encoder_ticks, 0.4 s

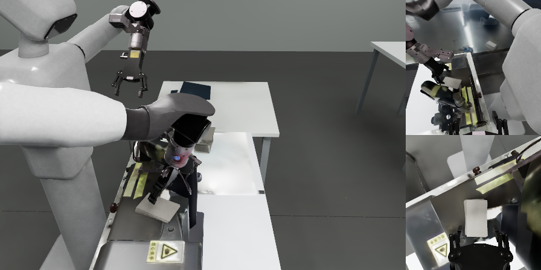R joints 119 38 -132 -89 38 -34 77, 355 -176 225, -34 16 -93, 40 92 1, 69. L joints -126 73 100 -131 -77 44 -56, 224 60 401, -9 -70 -71, -99 13 0, 70. Camera 506 -770 790, -6 84 -54, 100 7 0
3396,2481,542,1036,2478,1664,2925,69,615,2881,3187,560,1169,2543,1414,70

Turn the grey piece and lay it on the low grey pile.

3409,2491,532,1031,2481,1653,2930,71,615,2881,3187,560,1169,2543,1414,71
